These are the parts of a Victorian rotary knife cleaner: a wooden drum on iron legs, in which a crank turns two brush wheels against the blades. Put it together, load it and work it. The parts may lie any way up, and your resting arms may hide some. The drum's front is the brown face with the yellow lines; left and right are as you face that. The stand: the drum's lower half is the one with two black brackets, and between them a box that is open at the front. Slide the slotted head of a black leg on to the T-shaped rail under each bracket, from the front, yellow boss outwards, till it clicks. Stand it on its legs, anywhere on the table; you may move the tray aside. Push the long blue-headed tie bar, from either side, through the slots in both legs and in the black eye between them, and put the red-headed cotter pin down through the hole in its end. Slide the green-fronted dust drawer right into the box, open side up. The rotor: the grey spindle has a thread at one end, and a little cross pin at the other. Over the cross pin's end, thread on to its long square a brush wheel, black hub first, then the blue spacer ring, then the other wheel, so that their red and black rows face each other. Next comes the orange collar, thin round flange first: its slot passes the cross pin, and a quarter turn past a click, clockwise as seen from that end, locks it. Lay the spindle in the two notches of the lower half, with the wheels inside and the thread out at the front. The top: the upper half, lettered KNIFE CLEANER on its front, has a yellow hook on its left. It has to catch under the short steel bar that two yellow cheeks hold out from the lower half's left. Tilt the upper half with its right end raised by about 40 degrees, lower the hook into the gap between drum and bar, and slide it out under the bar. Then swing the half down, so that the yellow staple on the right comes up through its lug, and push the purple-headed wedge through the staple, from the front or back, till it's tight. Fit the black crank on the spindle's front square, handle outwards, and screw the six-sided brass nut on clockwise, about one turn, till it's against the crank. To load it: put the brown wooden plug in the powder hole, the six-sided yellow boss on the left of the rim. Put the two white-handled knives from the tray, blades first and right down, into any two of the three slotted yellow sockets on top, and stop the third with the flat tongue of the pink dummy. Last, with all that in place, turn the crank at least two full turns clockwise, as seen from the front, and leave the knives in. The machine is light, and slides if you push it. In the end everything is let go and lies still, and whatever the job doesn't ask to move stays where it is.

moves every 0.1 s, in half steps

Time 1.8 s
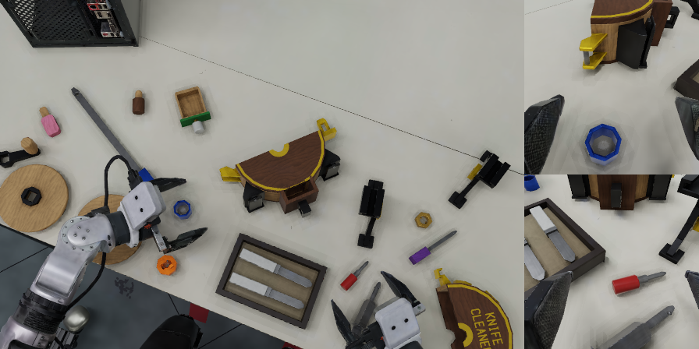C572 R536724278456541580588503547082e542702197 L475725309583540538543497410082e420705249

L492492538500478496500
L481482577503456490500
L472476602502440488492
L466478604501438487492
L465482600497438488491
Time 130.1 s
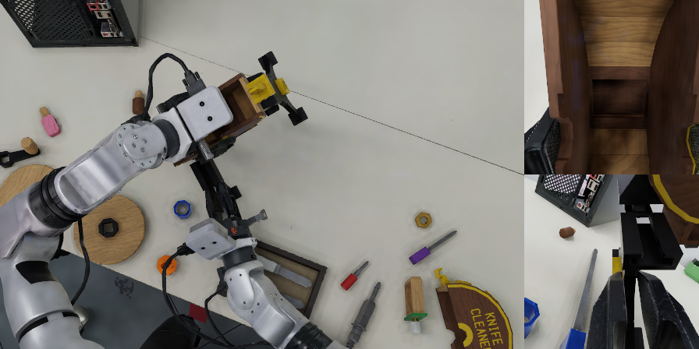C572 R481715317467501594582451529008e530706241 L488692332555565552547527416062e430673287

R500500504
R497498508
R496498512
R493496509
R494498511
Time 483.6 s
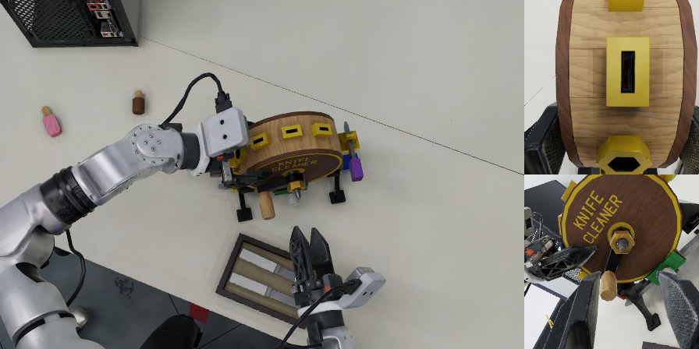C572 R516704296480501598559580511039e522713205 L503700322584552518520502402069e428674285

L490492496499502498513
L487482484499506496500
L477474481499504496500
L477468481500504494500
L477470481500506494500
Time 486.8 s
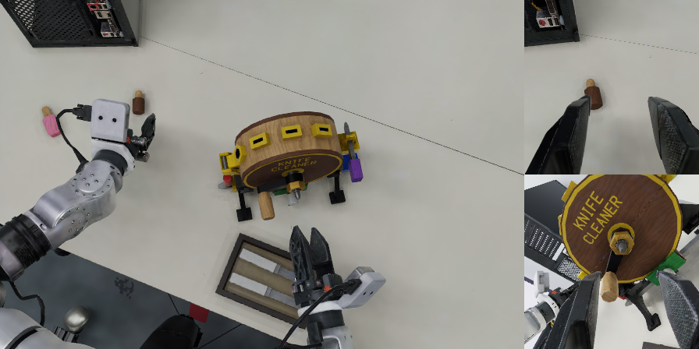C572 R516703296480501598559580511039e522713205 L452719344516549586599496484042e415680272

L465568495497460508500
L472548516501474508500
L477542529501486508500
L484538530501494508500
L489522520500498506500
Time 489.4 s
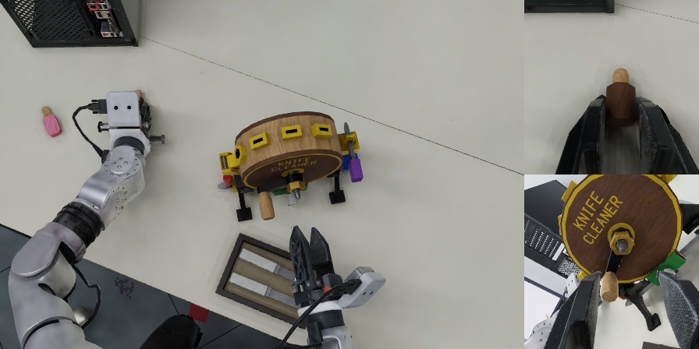C572 R516703296480501598559580511039e522713205 L448735357497550587600502502020e430694278

hold
hold
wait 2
L506458489501512508490
L514416477500524517490
L533406459501540523490
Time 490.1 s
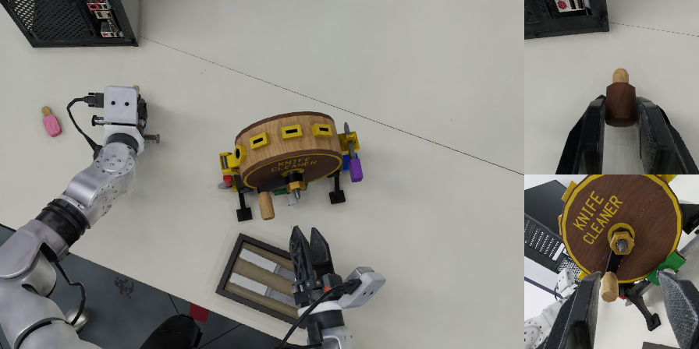C572 R516703296480501598559580511039e522713205 L449726355502549587599510492020e424688278

L552426447497550525490
L555440443498554527490
L550446443496556527490
L547446446499556529490
L544446450500554528490
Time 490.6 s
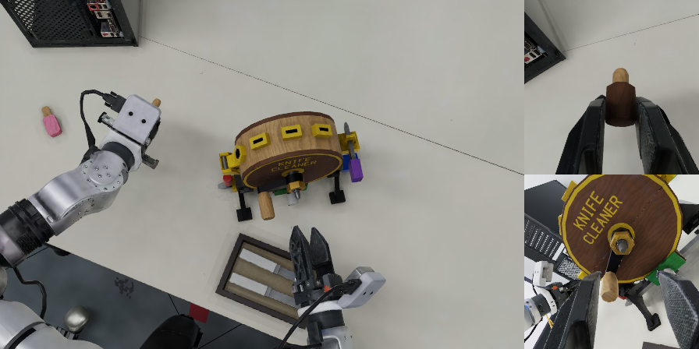C572 R516703296480501598559580511039e522713205 L459713343527555579583529452020e416673275

L543450451500554528490
L541450451499554530490
L539452452499554530490
L536454451499554530490
L534456452499552530490
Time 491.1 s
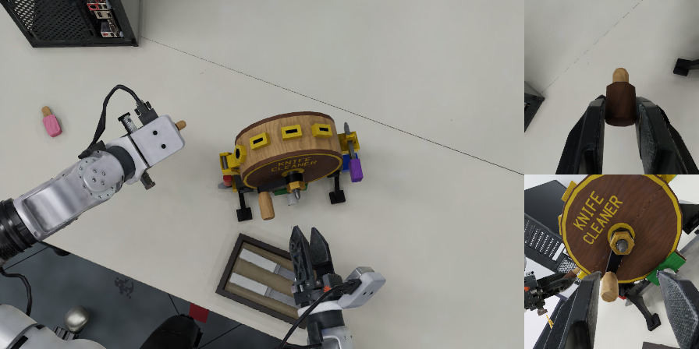C572 R516703296480501598559580511039e522713205 L468704332544564563550541424020e414664273

L535454454501552530490
L537454453501552530490
L536454455501550530490
L542464464502542525490
L543476472500536522490
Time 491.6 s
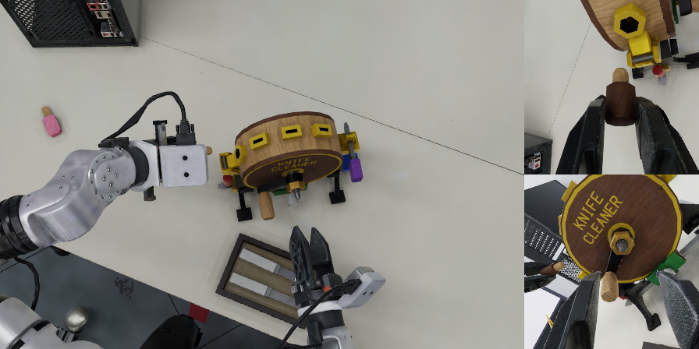C572 R516703296480501598559580511039e522713205 L479693319552575541502547412020e418660277

L537494491501520513490
L533506506502506506490
L518506512
L506496515
L502490514504496499490
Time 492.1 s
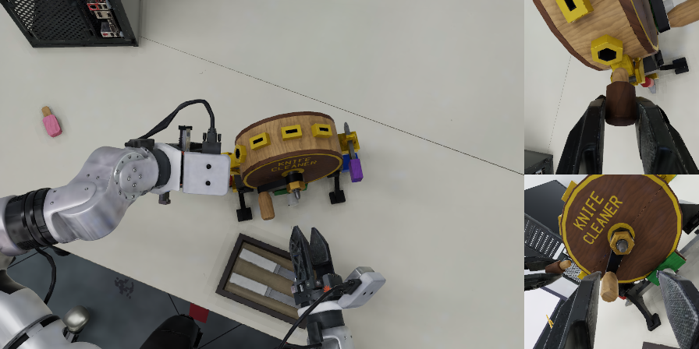C572 R516703296480501598559580511039e522713205 L484695317550579536493545411019e422661281

L503490512
L503490512
L502490510
L503492507
L503494503
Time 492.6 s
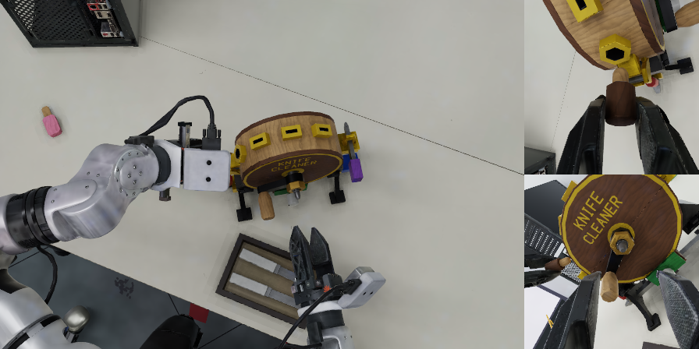C572 R516703296480501598559580511039e522713205 L484694318550578538494546412019e423661281

L503496503
hold
hold
hold
hold
L503500501
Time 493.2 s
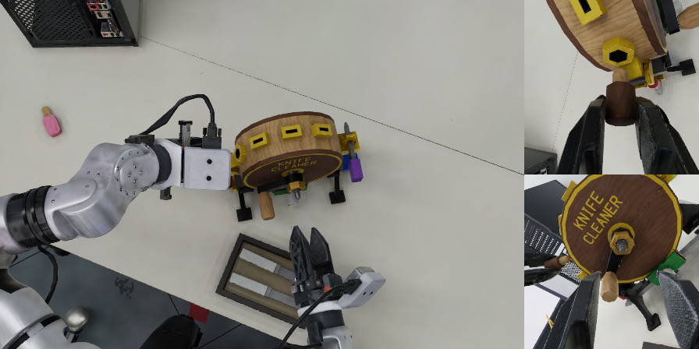C572 R516703296480501598559580511039e522713205 L484693319550578538495547412019e423661282

L506500500500496504490
L509498501500494506490
L505502502499492507490
L498506501498496505490
L496504501
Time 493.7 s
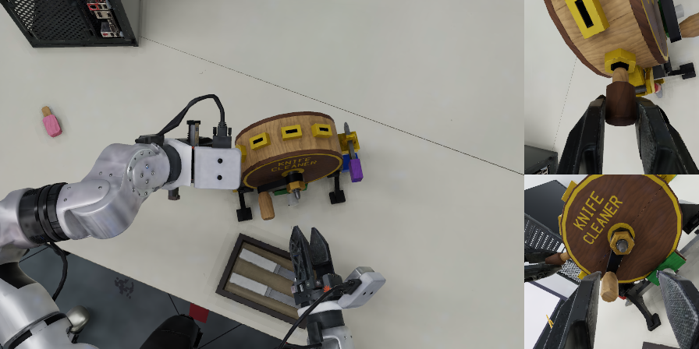C572 R516703296480501598559580511039e522713205 L487693319548579539495546412019e426661284

L496502501
L496502501
hold
hold
hold
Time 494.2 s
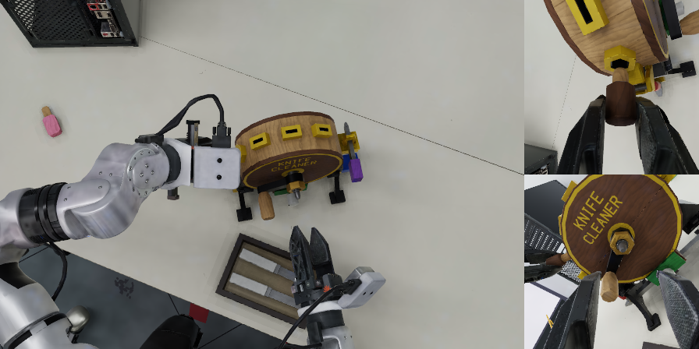C572 R516703296480501598559580511039e522713205 L486693319547579539495546411019e426661284

hold
L501500502501498502490
L503502501500496504490
L505506502
L510508503
L510508504
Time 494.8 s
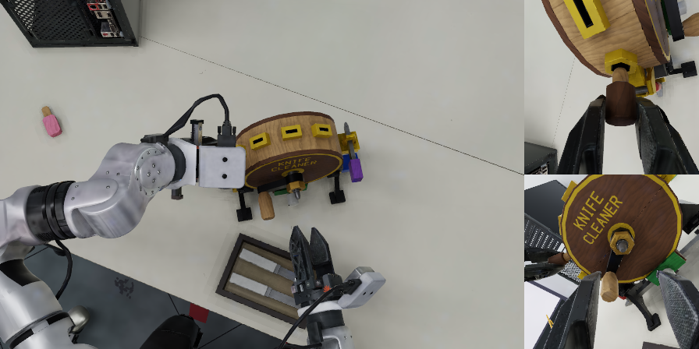C572 R516703296480501598559580511039e522713205 L487694319545580540496546411019e428661285

L512508502
L512506502
L500500500
L500500500
hold
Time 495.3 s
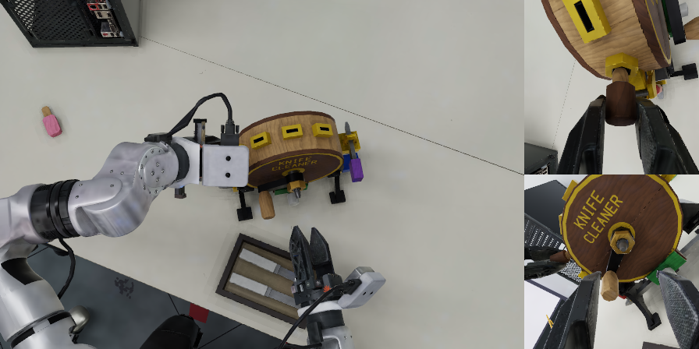C572 R516703296480501598559580511039e522713205 L488694320545580540496546411019e429661285

hold
hold
L494498496
L489496494499502498490
L491496493
L501498491
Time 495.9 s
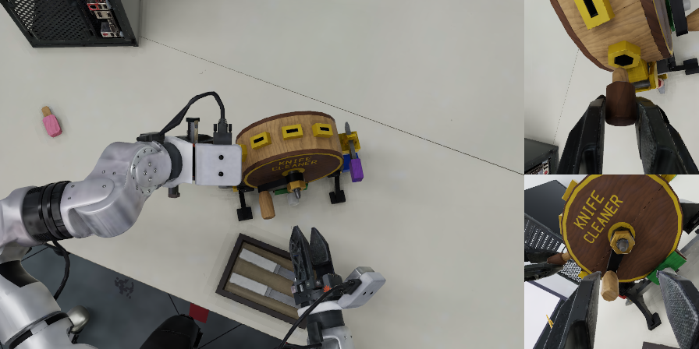C572 R516703296480501598559580511039e522713205 L486693320545580541497547412019e427661284

L505500491
L502502495
L502502495
L502502495
hold
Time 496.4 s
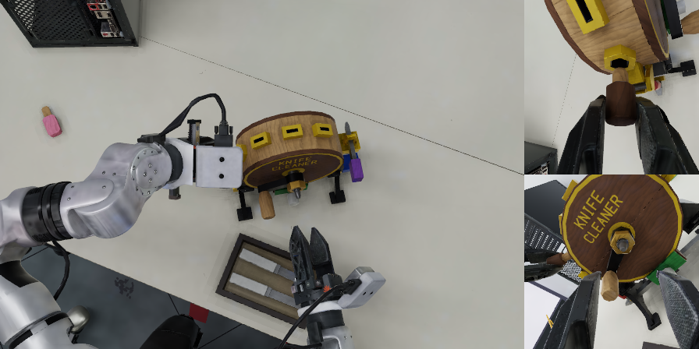C572 R516703296480501598559580511039e522713205 L486693319546580539496546411019e427661284

hold
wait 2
L501500504
L504500505501500504490
L509502505
L511504506
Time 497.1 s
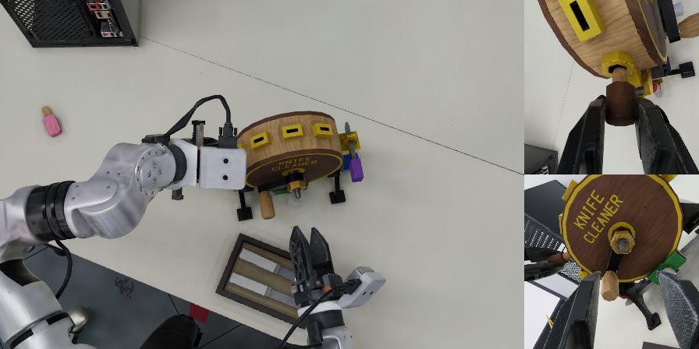C572 R516703296480501598559580511039e522713205 L488694319545580539495546411019e428661285

L509506507
L511504506
L512504504
L512506504
L512506504
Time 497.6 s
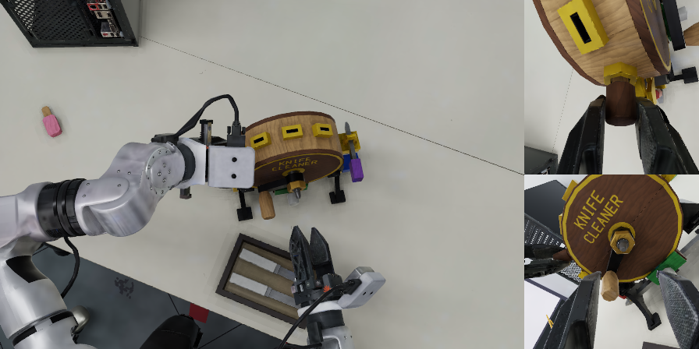C572 R516703296480501598559580511039e522713205 L490695319545580540495546412019e430661286

L512506504
L500500500
L500500500
hold
hold
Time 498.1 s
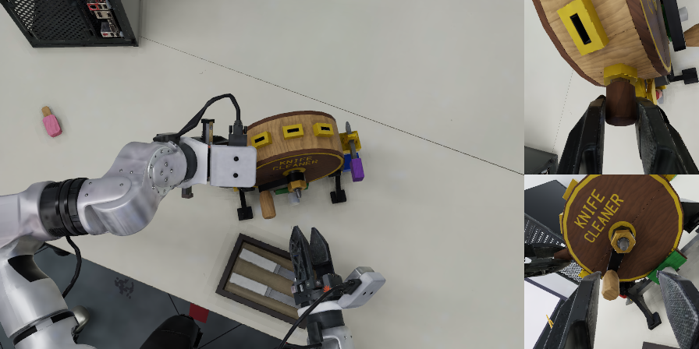C572 R516703296480501598559580511039e522713205 L490695320545580540495546411019e431661287

hold
L502502499498500501490
L502504499
L502504499497500499520
L502504499499500498520
L502502499499500498515
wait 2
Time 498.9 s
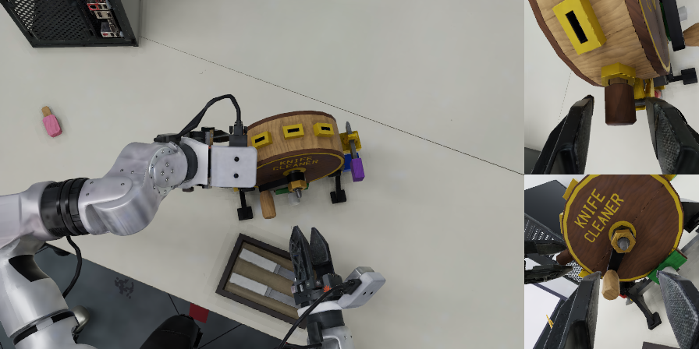C572 R516703296480501598559580511039e522713205 L490695320545580539496546411038e431662287

hold
hold
L493488494
L487478488
L480470482
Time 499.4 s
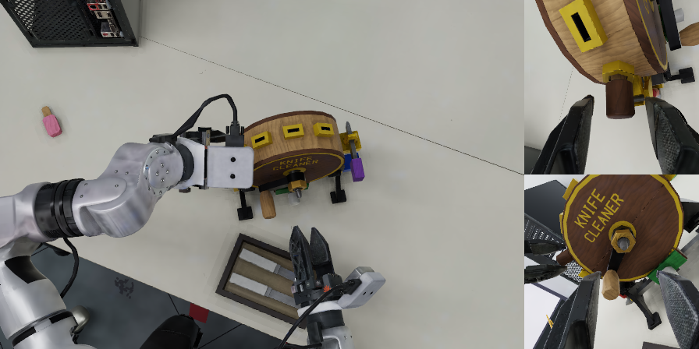C572 R516703296480501598559580511039e522713205 L489694319545580539496546411038e430661286

L480466482
L480466482
L478468483
L485480489
L491492495
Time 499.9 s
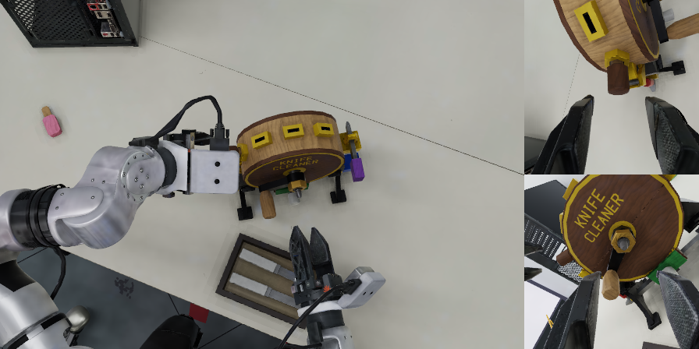C572 R516703296480501598559580511039e523713206 L486687315546580539495546411038e427657283

hold
hold
hold
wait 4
R521464526498486505490 L495506504498510484490
R541428553497470510490 L493510505495520465490
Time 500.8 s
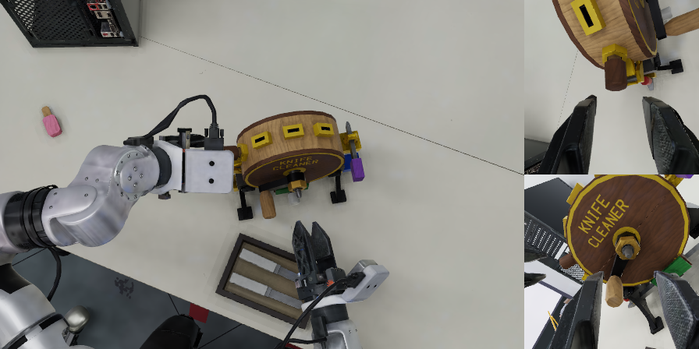C572 R517699299475501597559579515033e527712210 L483689316549579536496544410031e424658281

R561422572495458515485 L498502505495526450485
R574438576491454521489 L510486504498532442490
R577472574492458523485 L513482506500532440486
R571498569492464523489 L511482506499532438490
R545518559492474518484 L516486509501524450485
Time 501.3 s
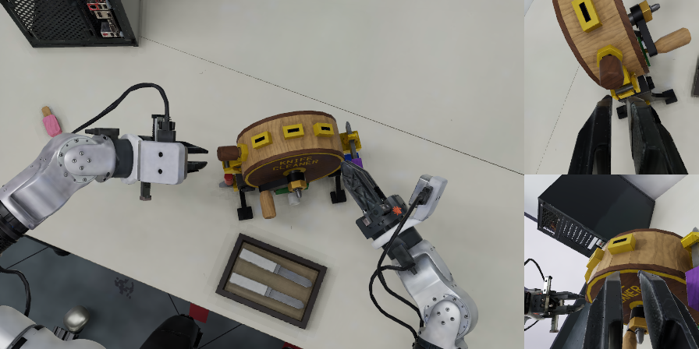C572 R529688316443498582542585531006e548697235 L482691317581555520495540408006e414663273

R524526555491482510489 L522490511501516461489
R501520540494492507500 L517494504500510478500
R489514532 L505498502500504489500
R490500519
R501494513
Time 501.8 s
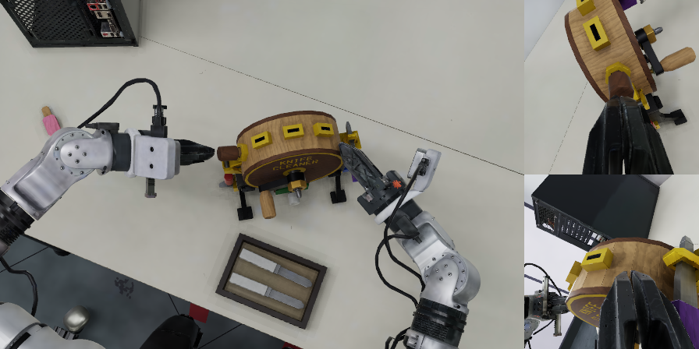C572 R528692323438499579537588530000e548690244 L485691318588544515495542409000e415667274

R507492506
R506492504
R506492504
R506492504
R506492504
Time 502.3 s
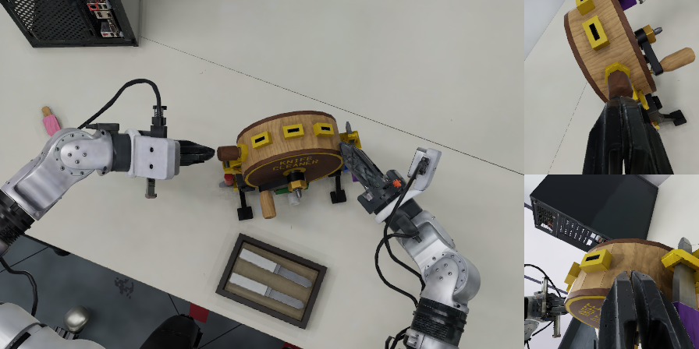C572 R529692324439499579537588530000e548690244 L485691318589544515495542409000e415667274

R503492503
R503494501
R500494500
R500494500
R500494500
R498496501
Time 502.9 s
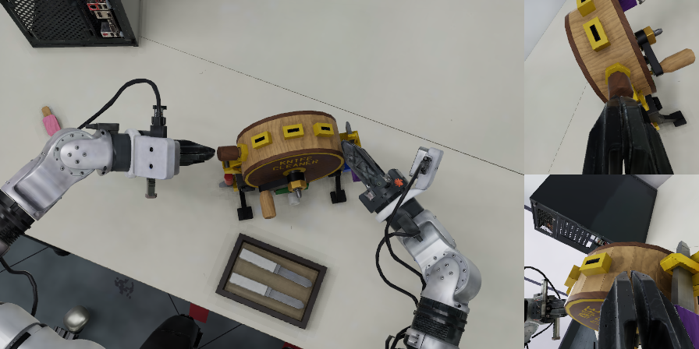C572 R529692324439499579537588530000e547690245 L485691318589544515495541409000e415667274

hold
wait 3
R497500499 L499502498
R493502499 L501504497
R490502497 L502504499
R492502497 L504502499
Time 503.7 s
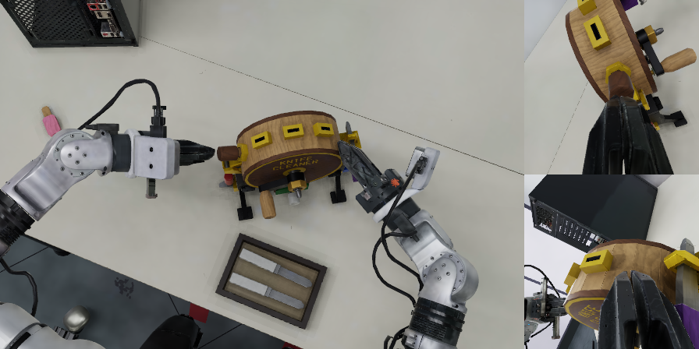C572 R528692324439500579538588530000e547690244 L485691318589543516496541409000e415668274

R495500498 L506504500
L506506500
L507506501
L507506501
R497500497 L507506501
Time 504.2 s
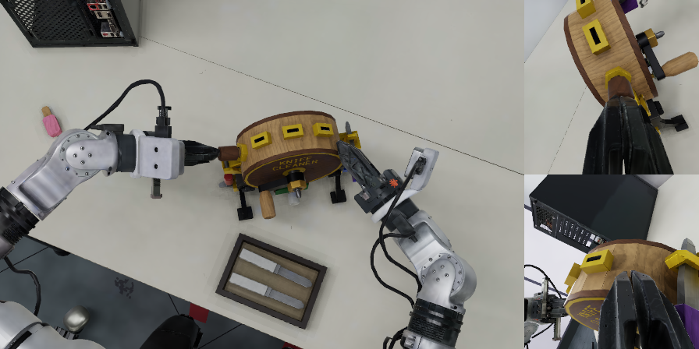C572 R528692324439499580538587530000e547691244 L487691318589543515496541409000e416669275

R497502497 L507508501
R497502499 L507508501
L507506501
R496502500 L509508501
R496502500 L509508501
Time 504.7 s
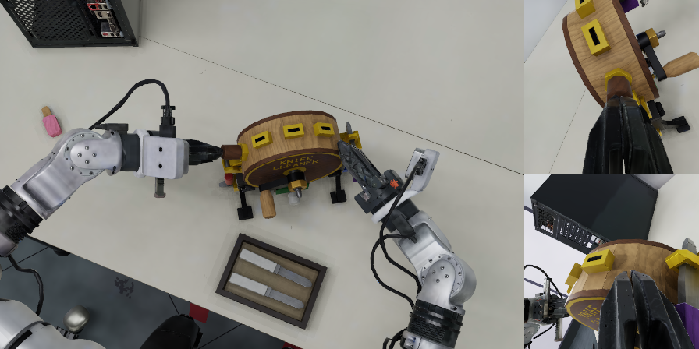C572 R528692324440498580538588530000e547691244 L488692319589543516496542409000e416669276

R496502500 L509508501
R500500500500500500500 L500500500
hold
hold
hold
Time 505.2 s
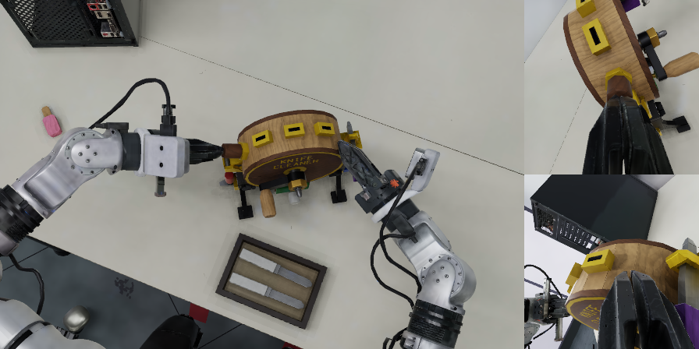C572 R528692324440498580538588530000e547691244 L488692319589543516496542409000e416669276

R508498499 L492496497
R517496500 L483492496
R530496490 L472486494
R543498483 L467482494
R544496480 L470482495
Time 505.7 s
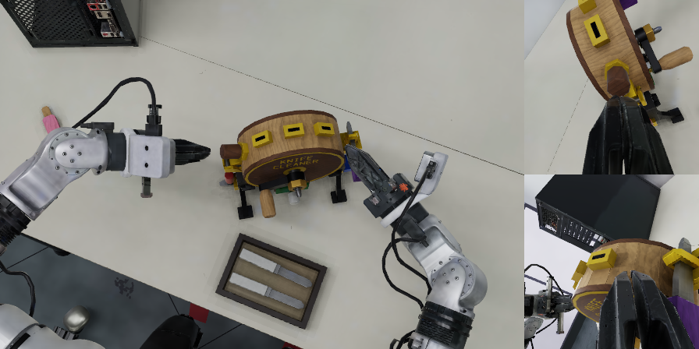C572 R531691321438498579536588531000e549690243 L483690318588544515495541409000e414667274

R532498487 L483486496
R528498489 L487490499
R528498489 L487492499
R530496488 L485494500
R528494489 L485494500
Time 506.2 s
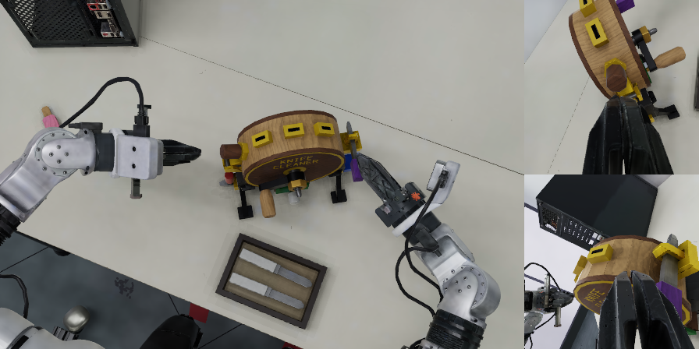C572 R534691318438499579536588530000e551689241 L480688317589543515495541409000e413665272

R526494490 L487494501
R526494490 L487494501
R526494490 L487494501
R523494493 L490496502
R518494497 L493498503
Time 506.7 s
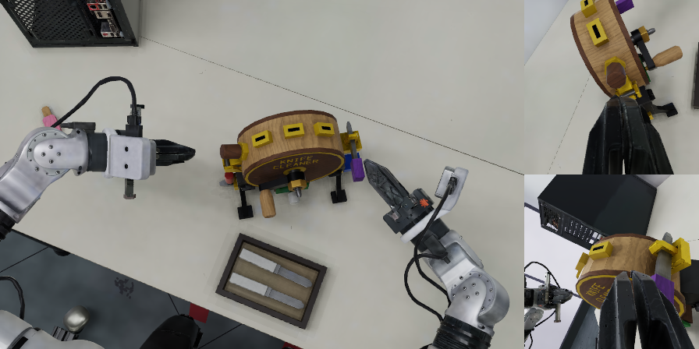C572 R536691316438499579536588530000e552689239 L479687317589543514495541409000e413664271

R515496500 L494500502
R515496500 L496500501
R515496500 L496500501
R515496500 L496500501
R512496502
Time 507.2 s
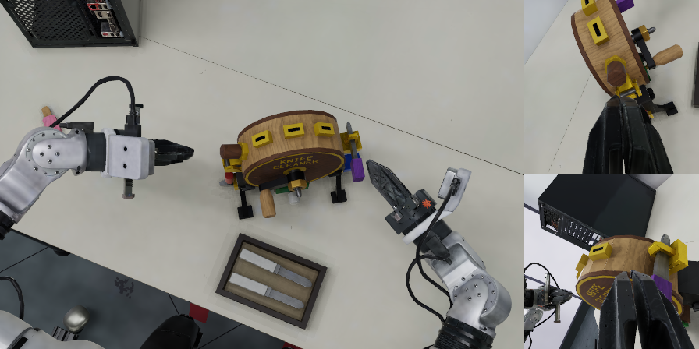C572 R537691316439499579537588530000e552689239 L478687317589543515495541409000e413663271

R507496501
R504498500
hold
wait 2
L508494525498482486514
L514490550497464471511
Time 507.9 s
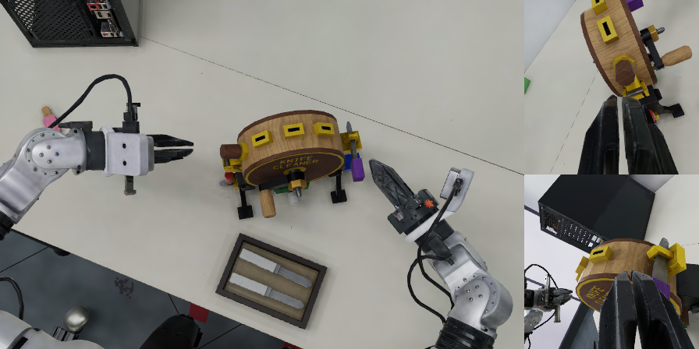C572 R538691316440498580537588530000e552689239 L478686320589539521504542409007e413664271

L517488564494454464518
L515490565493450462511
L502496564492448464517
L492502561491448467512
L476506559490446470517
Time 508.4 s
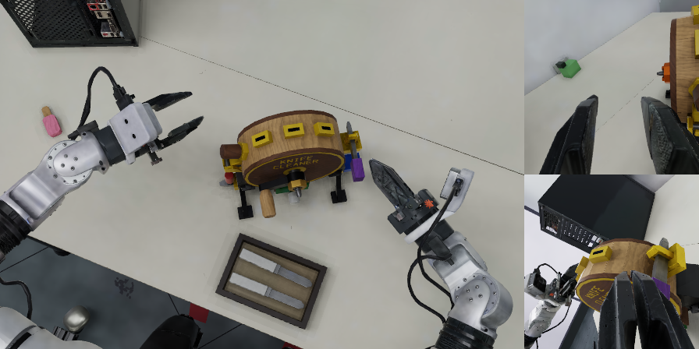C572 R538691316440498580537588530000e552689239 L479685335581517555549530418034e413669272

L468512554488446470512
L455518548487446473506
L448522542486446476500
L438528534485444480500
L433534527484444481500
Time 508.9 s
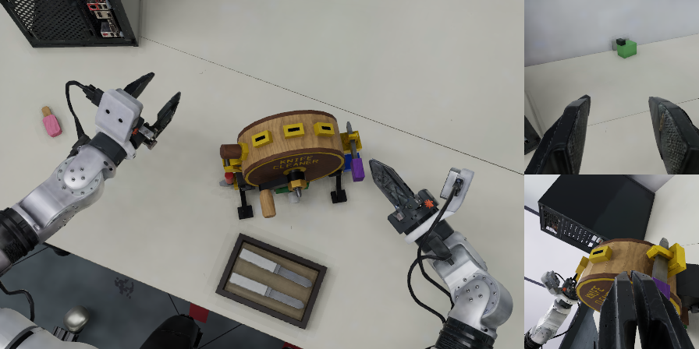C572 R538691316440498580537588530000e552689239 L468691345555513582582512443043e413673272

L428542518483444483500
L421546512481444484500
L416552501480444489500
L413554492479446491500
L412558479478446494500
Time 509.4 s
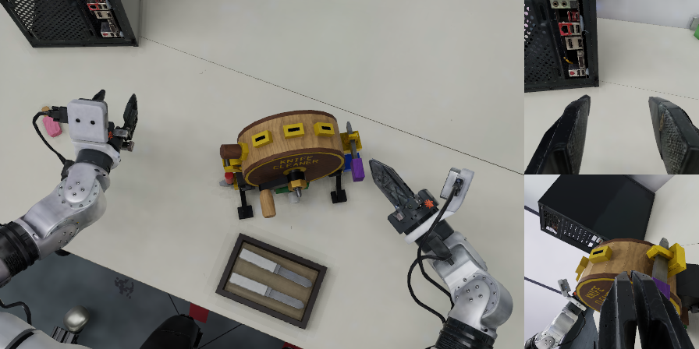C572 R538691316440498580537588530000e552689239 L446704346511527596599497490043e412676269

L408560470476446494500e491516482
L406562460475446497500e490516480
L407562456476446499500
L418558462478454500500
L424560466480458499500
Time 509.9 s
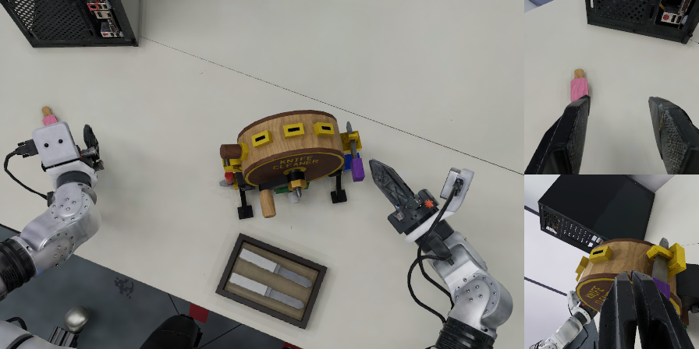C572 R538691316440498580537588530000e552689239 L425719338473545585595498531043e410679266

L436554487486470502500
L449550501490478502500
L467544513494490502500
L478538520
L489524515
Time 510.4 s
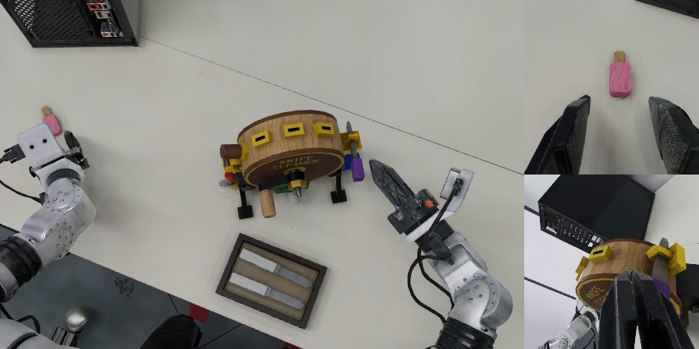C572 R538691316440498580537588530000e552689239 L415728339461550577589498546043e412684266

L496512506498504505500e506516498
L503504501498506505500e502512495
L505498502500504504500
L504496505501504504500
L505500502
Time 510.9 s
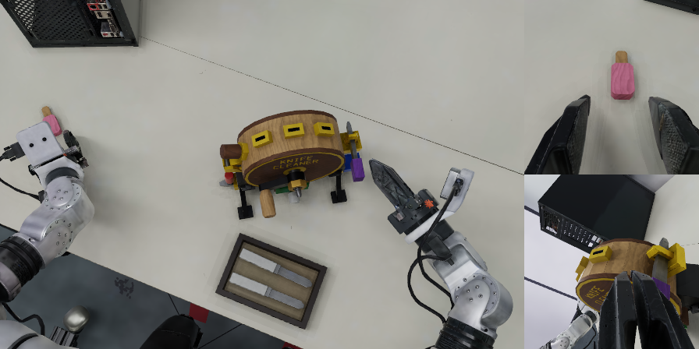C572 R538691316440498580537588530000e552689239 L414729339462550577589500545043e412686266

L504502500
L504502499
hold
hold
hold
L499514513
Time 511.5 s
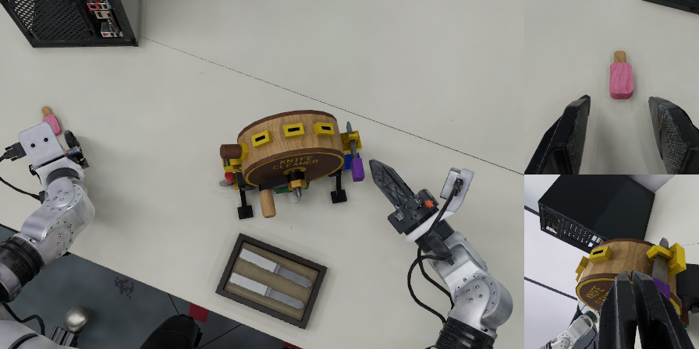C572 R538691316440498580537588530000e552689239 L415729340462550578590500544043e413686266

L494524528
L485524532
L478520526
L480514519
L485512517
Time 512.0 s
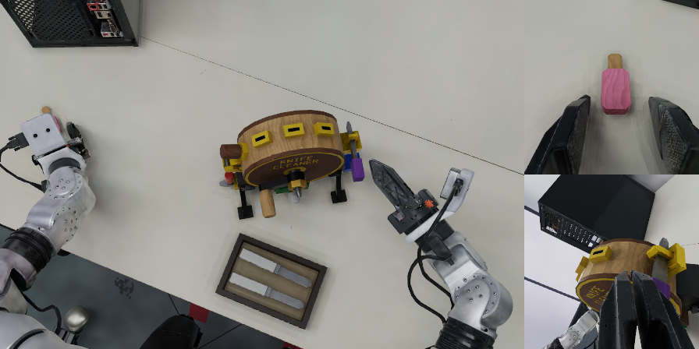C572 R538691316440498580537588530000e552689239 L413734345463550578590500543043e417690269

L486508514
L490506513
L492502507
L495500504
L499500503500500500460
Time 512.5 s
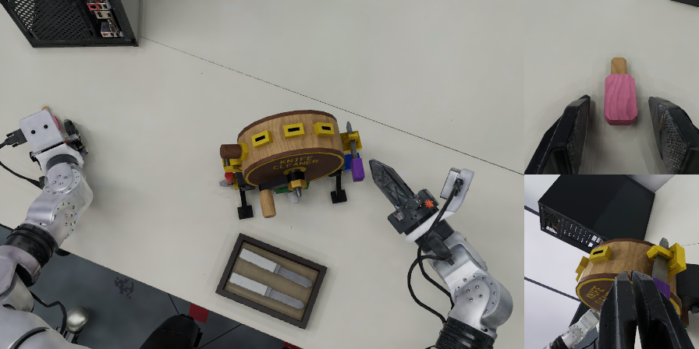C572 R538691316440498580537588530000e552689239 L412735347462550578590500544035e418691270

L499498503500500500460
L501498502500500500472
L501498502502500499479
L499498503502500499479
L499498503502500499479
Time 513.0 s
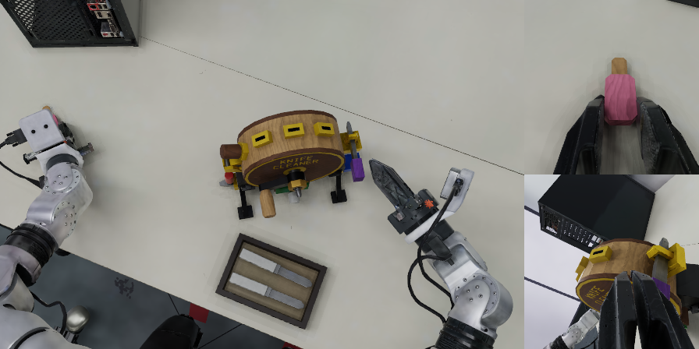C572 R538691316440498580537588530000e552689239 L412735347463550578590500543021e418691270

hold
hold
hold
hold
L515460494499508509490
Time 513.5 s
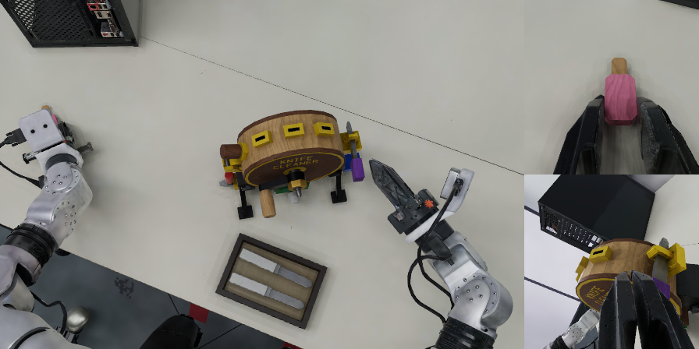C572 R538691316440498580537588530000e552689239 L412734347462549578590501543021e418689270

L528420489499518520490
L555412482497532531490
L572428480497540536490
L576442476497544542490
L569448474497544546490
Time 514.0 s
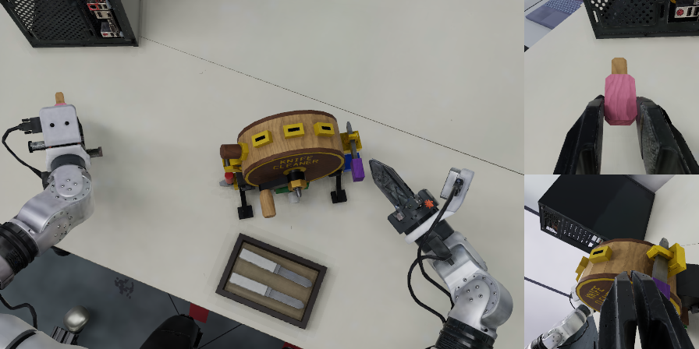C572 R538691316440498580537588530000e552689239 L423717344472542586595524519021e412678269

L566454476497544546490
L565454478499544546490
L561456480500544548490
L558458479500544548490
L554460478500544548490
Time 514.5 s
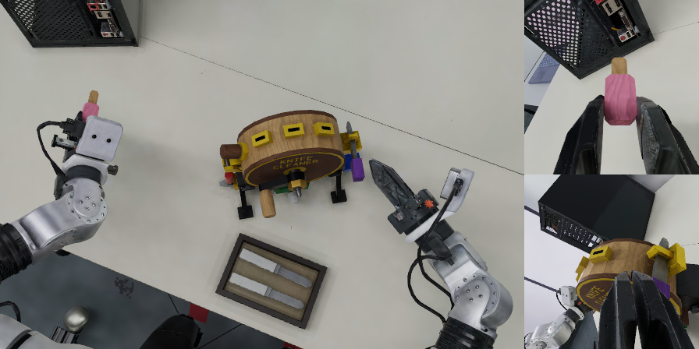C572 R538691316440498580537588530000e552689239 L437707340490536593583555488021e411669269

L554462478498544548490
L552464479498542548490
L548466481498542548490
L545468482500542549490
L543468483500542549490
